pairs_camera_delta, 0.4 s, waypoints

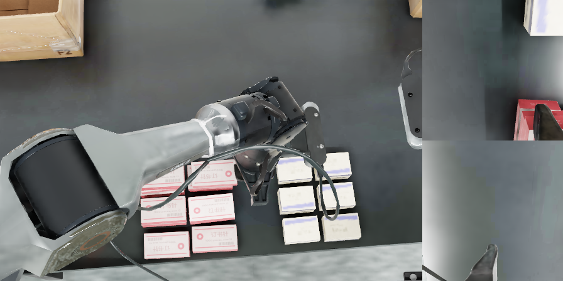R 327 -20 769, 4 30 95, -6 -95 31, 84. L 56 39 816, -6 32 95, 8 95 -31, 19. Camera 853, -4 -31 -95

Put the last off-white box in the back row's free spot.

R: position x=+0 y=+0 z=+0 rotation rx=+0.1 ry=+0.0 rz=-0.1 grip=+1 | L: position x=-2 y=+3 z=+11 rotation rx=+0.0 ry=+0.5 rz=+0.3 grip=-4
